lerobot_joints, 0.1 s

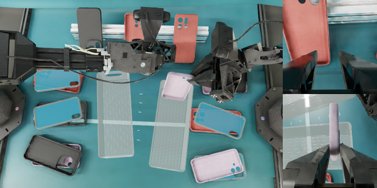R joints -25 -29 52 46 31 -47, 70 -147 174, -5 74 -67, 97 -12 -19, 11. L joints 9 33 -14 39 71 -92, 195 -22 94, 59 3 -80, -2 -100 -5, 28. Camera -158 -31 790, 28 3 -96, 4 -100 -2
{"right_j1.pos": -24.8, "right_j2.pos": -28.9, "right_j3.pos": 52.4, "right_j4.pos": 46.1, "right_j5.pos": 30.5, "right_j6.pos": -46.5, "right_grip.pos": 16, "left_j1.pos": 8.7, "left_j2.pos": 33.2, "left_j3.pos": -14.3, "left_j4.pos": 38.5, "left_j5.pos": 71.3, "left_j6.pos": -92.1, "left_grip.pos": 41}

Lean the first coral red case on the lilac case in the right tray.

{"right_j1.pos": -25.9, "right_j2.pos": -26.7, "right_j3.pos": 53.5, "right_j4.pos": 48.1, "right_j5.pos": 30.1, "right_j6.pos": -48.3, "right_grip.pos": 0, "left_j1.pos": 9.0, "left_j2.pos": 31.7, "left_j3.pos": -14.8, "left_j4.pos": 38.7, "left_j5.pos": 71.6, "left_j6.pos": -92.3, "left_grip.pos": 41}
